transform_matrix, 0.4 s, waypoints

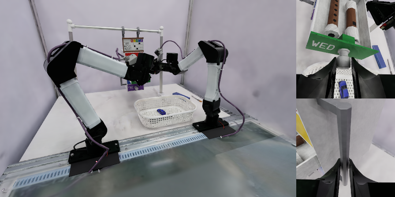R 451 -86 238, 73 69 1, 69 -73 3, 12. L 247 22 233, 97 -14 -18, -3 -86 50, 23. Camera -499 243 456, 86 -30 -40, -33 -94 0
right matrix: -0.026 0.687 0.727 0.451 0.013 -0.726 0.687 -0.086 1.000 0.027 0.010 0.238; gripper: 0.012
left matrix: 0.225 -0.029 0.974 0.247 0.486 -0.863 -0.138 0.022 0.844 0.505 -0.180 0.233; gripper: 0.023

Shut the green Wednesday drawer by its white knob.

right matrix: 0.008 0.729 0.684 0.439 -0.003 -0.684 0.729 -0.075 1.000 -0.008 -0.003 0.233; gripper: 0.000
left matrix: 0.212 -0.024 0.977 0.325 0.486 -0.865 -0.126 0.019 0.848 0.502 -0.172 0.236; gripper: 0.000
